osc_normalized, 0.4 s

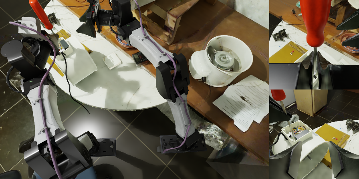R 464 219 293, 8 100 -1, 100 -8 -2, 56. L 398 308 308, 99 -15 -3, -15 -99 1, 5. Camera -44 24 798, 38 -2 -92, -5 -100 0

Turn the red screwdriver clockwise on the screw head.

[0.000, 0.000, 0.000, 0.000, 0.000, 0.000, -0.27, 0.000, 0.000, -0.001, -0.005, -0.011, -0.043, 1.00]
